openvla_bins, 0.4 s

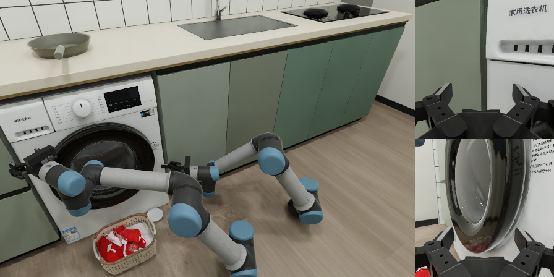R -245 176 1335, -100 -2 2, 3 -59 81, 85. L -685 72 960, -86 -27 43, 51 -50 71, 85. Camera 1295, 0 -81 -59

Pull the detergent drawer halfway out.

128 128 128 128 128 128 255 112 109 143 128 121 122 255
